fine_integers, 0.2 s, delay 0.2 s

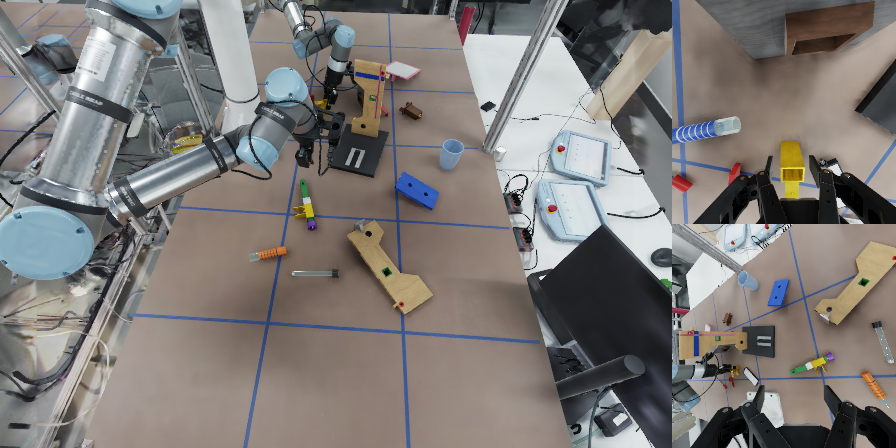R 316 -417 344, 10 44 -89, -20 -87 -45, 88. L 299 194 47, -25 -7 -97, 26 -96 0, 58. Camera 414 -1141 1008, -3 58 -82, 100 6 0
31554,-41668,34364,-26557,3052,-716,8760,29858,19385,4740,30527,4115,-4007,5764

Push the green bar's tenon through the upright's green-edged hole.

31544,-41666,34375,-26551,3063,-718,8760,29517,19270,3354,30499,4110,-4023,5760
